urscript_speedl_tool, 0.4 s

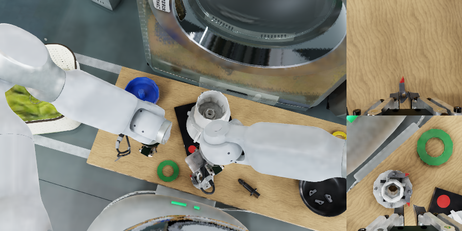R 94 1052 198, -5 100 1, -56 -4 83, 13. L -62 1109 261, 1 100 0, 46 -1 89, 12. Camera 1264, 0 95 32, 100 0 0

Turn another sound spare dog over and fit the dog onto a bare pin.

speedl(in_tool([-0.008, -0.033, -0.036, -0.40, 0.29, -0.25]), a=5) # right
rq_move(222) # right
speedl(in_tool([-0.032, 0.000, -0.074, -0.04, -0.29, -0.31]), a=5) # left
rq_move(240) # left
